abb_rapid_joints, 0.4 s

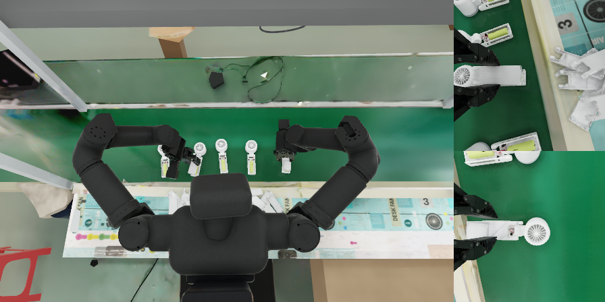R joints 71 -133 -33 -108 -155 17 -51, 361 -306 56, 0 -21 -98, -8 -97 21, 36. L joints 74 141 38 -106 -35 -23 -23, 345 146 52, -1 -24 -97, 22 95 -24, 37. Camera -36 -31 1323, 33 1 -94, 0 -100 -1
T_ROB_R: MoveAbsJ [71.2,-133.2,-33.1,-107.6,-154.6,17.4,-51.0], vmax, fine, tool0;
T_ROB_R: g_MoveTo 36.3;
T_ROB_L: MoveAbsJ [73.6,140.9,37.6,-106.4,-35.4,-23.0,-23.4], vmax, fine, tool0;
T_ROB_L: g_MoveTo 36.6;

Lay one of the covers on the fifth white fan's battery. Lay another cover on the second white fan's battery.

T_ROB_R: MoveAbsJ [71.9,-132.1,-33.2,-108.2,-154.4,15.0,-51.0], vmax, fine, tool0;
T_ROB_R: g_MoveTo 25.9;
T_ROB_L: MoveAbsJ [74.4,140.3,37.7,-106.1,-34.2,-21.8,-23.5], vmax, fine, tool0;
T_ROB_L: g_MoveTo 26.2;
